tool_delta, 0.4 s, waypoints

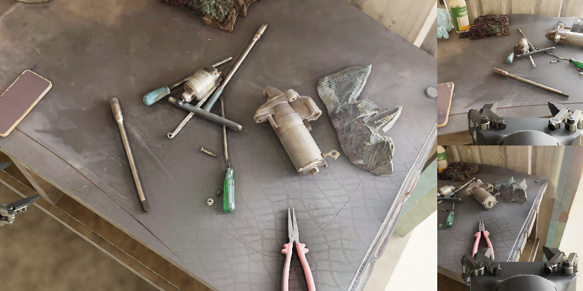R 229 807 77, 12 56 82, 98 6 -18, 89. L -344 812 360, 57 58 59, 72 0 -69, 89. Camera 956, 0 88 47, 100 0 0

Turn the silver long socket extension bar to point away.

R529434624521465498500
